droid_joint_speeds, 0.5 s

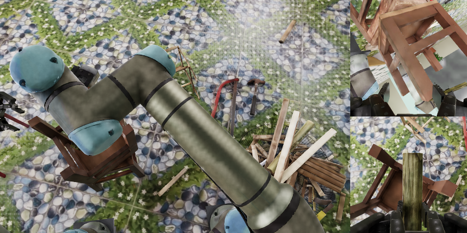R joints 128 -90 81 -92 -93 247, 353 150 594, 18 6 -98, -47 -87 -14, 31. L joints 115 -48 58 -25 -123 205, 438 462 448, -50 -84 -21, 66 -53 53, 68. Camera 62 -62 1187, 40 -5 -91, -12 -99 0

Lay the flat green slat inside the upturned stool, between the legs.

[0.06, 0.51, 0.37, -0.62, 0.10, -0.38, 0.77, 0.00, 0.00, 0.00, 0.00, 0.00, 0.00, 0.22]
